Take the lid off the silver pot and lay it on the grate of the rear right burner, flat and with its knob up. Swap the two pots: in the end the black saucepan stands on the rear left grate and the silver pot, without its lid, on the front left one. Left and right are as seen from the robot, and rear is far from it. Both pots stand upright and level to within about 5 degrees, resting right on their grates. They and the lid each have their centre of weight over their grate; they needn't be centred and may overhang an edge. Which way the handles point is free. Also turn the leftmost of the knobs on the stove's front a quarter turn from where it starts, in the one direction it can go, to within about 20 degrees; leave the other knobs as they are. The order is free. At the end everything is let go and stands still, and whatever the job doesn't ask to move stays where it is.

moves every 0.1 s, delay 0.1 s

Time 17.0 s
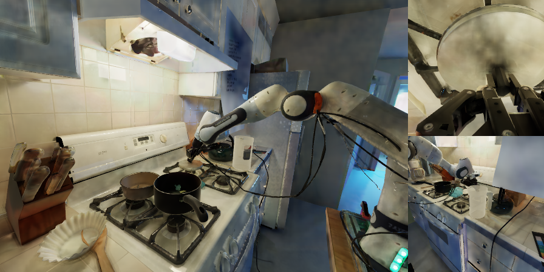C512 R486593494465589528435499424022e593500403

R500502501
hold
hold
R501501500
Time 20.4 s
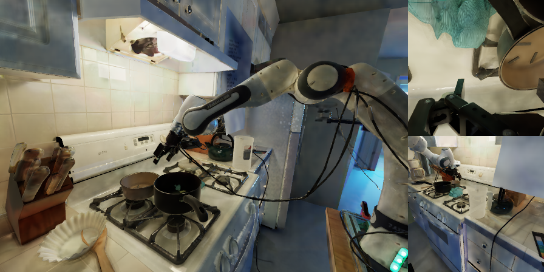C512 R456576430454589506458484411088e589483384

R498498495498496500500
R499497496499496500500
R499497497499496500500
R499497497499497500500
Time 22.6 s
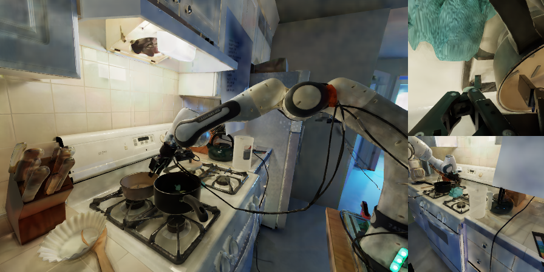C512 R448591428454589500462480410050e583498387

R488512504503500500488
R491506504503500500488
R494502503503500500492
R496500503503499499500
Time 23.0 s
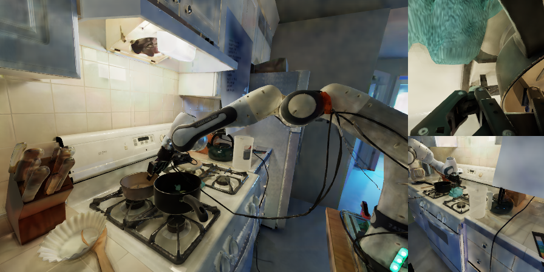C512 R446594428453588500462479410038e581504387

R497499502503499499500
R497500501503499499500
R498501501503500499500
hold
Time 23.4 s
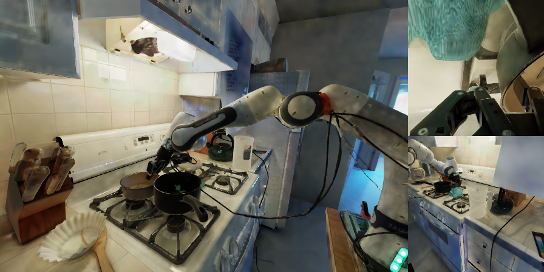C512 R445594429453588500462481409038e580505387

hold
hold
R501499501500501500462
R501499501500502500462
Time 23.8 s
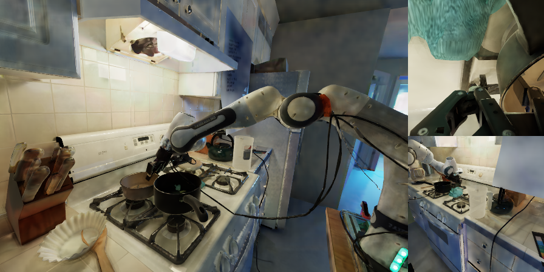C512 R445594429454589502463483409037e580505386

R501499500500501500466
R501499500500501500476
R500499499500501500486
R501499499500500500495
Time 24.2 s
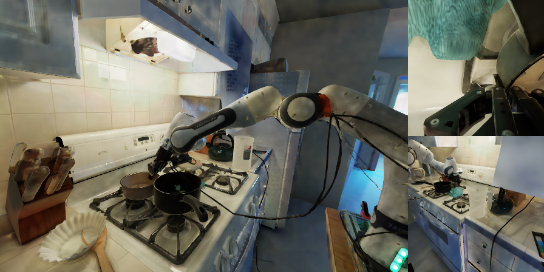C512 R445594429454589502462483409005e580505386

R501499499500500500495
R501499499500500500495
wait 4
R500491501
R499482502
R498472504
R498463505
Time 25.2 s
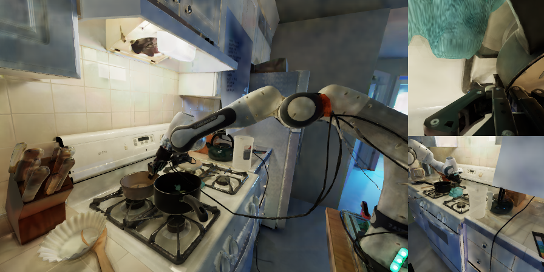C512 R445594429454589502462483409005e580505386

R498463505
R499466505
R500477504
R500486502
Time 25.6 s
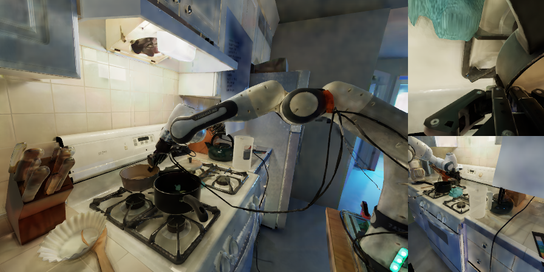C512 R444584430453588503462483409005e581502386

R500493502
R500495501
R500495501
R499495501
R499495501
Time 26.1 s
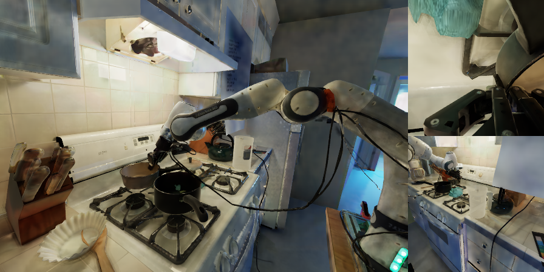C512 R444583431454589503462483409005e581501386

R499495501
R499497501
hold
hold
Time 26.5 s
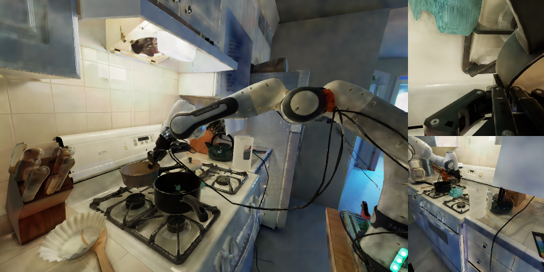C512 R444582431454589503462483409005e581501386

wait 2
R506499511
R513498521
R524495539499501501496
R533491551499501501496
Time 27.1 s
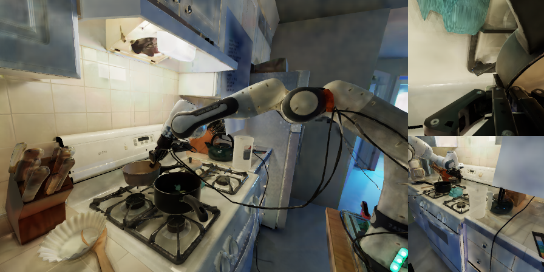C512 R446581435454589504460483410005e582501387

R545490554499501501496
R554489551499501500496
R564491539499502500496
R570493529500503500496
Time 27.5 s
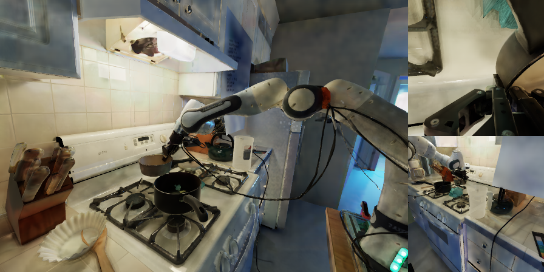C512 R457580455454589506455482412005e588497394

R576495517500504501496
R581497510500504500496
R585499504501505500496
R589499501501505500496
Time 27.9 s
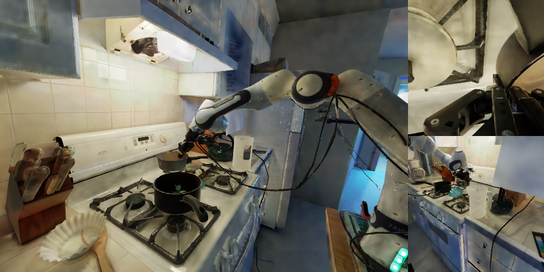C512 R477579467455589508449482416005e597485398

R590499499501506500496
R591499498501506500496
R591498499502507500496
R590497499502507501496
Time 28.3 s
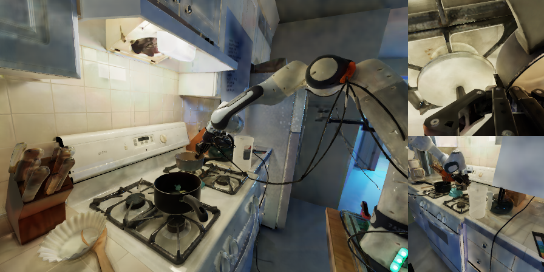C512 R500580472456589511442481421005e609473398

R590497500503507501496
R589497501503506500496
R585500502503506500496
R580502502503506500496
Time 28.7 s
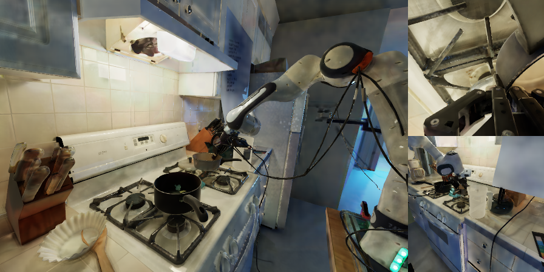C512 R525581476457589514434480427005e619465396

R560513499504504500496
R541522496504502499496
R522524493504500499496
R509523493504499500496
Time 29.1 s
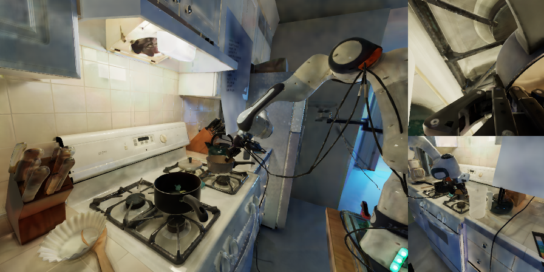C512 R542586478458589517430480431005e626462396

R502519496504499501496
R502516499504499501496
R503510501503499500496
R503505502503498500496
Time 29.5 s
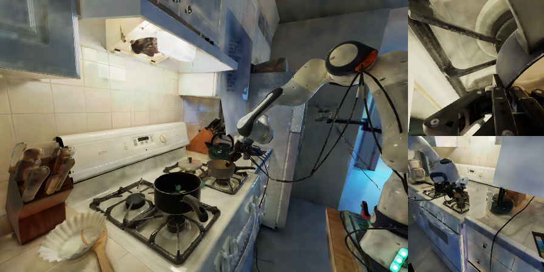C512 R543591476458589517430480432005e626463399

R503501503504498500496
R503501503503498500496
R503501503503499500496
R503501503503499500496
R503501502503499500496
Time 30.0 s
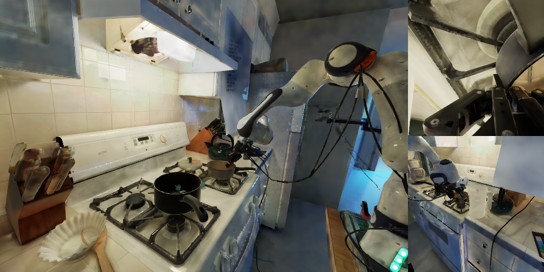C512 R543592477458589518430481431005e626464399

R502501500
R501501499
R501501498
R501501498
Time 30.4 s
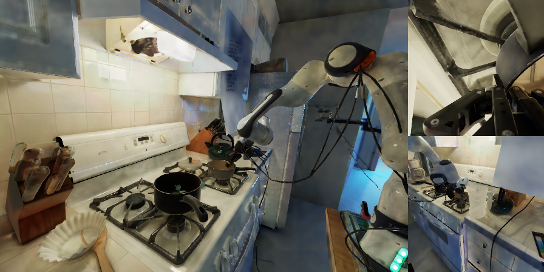C512 R543592477458589519431482430005e626464400

R501501498
R501501498
R501501498
R501502498
R501501498
R501501498500500500538
R501501498500500500538
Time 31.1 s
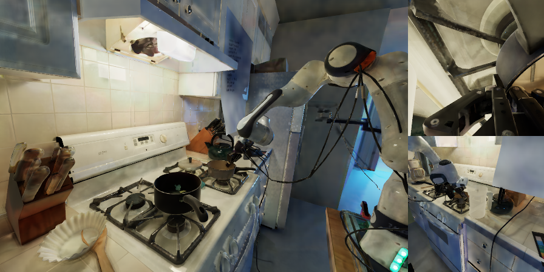C512 R543592477458588520431482430005e626464400

R501501498500500500535
R501498501500500500525
R506484500500500501516
R511472497500500501506
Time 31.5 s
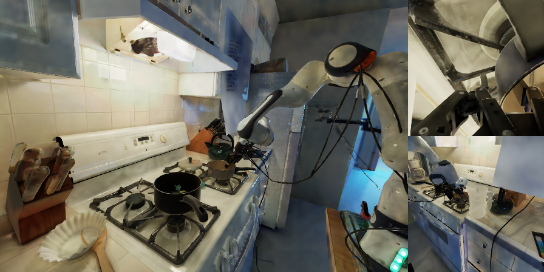C512 R544593476458589519431483430039e626463399

R514453488500500500540
R514439478499500500540
R488442462498499499540
R463450451498500499532
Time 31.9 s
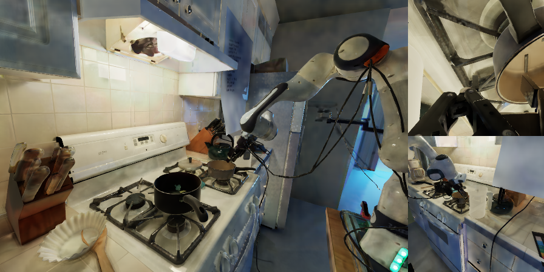C512 R546585476457588521431483430056e629459395

R441463443498501499523
R430474442497501499513
R430481442498499498500
R432484446499498497500
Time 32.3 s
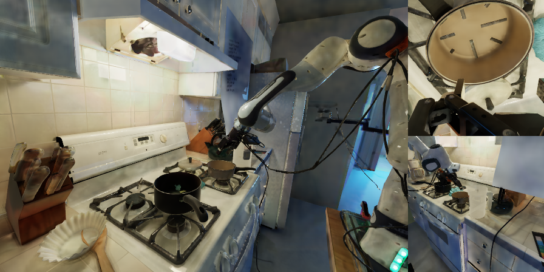C512 R531571461456587520433483428088e627453383

R436486446501493496500
R440488443502488495500
R450494441503483494500
R459499441504480493500
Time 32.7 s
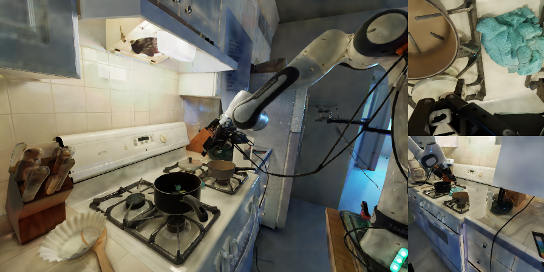C512 R509567438456588517442486420088e621453376

R469502449505480493500
R475503455505481493500
R481503468504484494500
R484503478503487495500
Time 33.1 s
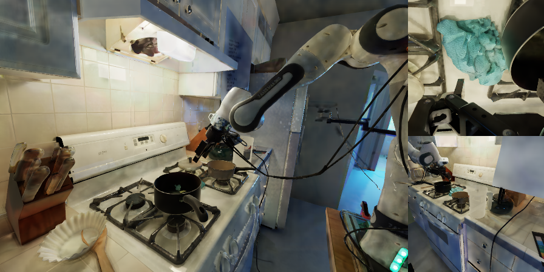C512 R500567420457589512459493409088e619453373

R489502490502492496500
R492501498501496497500
R493501502501498497500
R494501503501498497500
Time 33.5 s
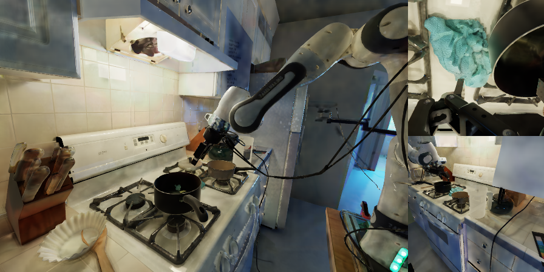C512 R498567415457590511466495406088e618453372

R494501503
R494501503
R494501503
R496501503
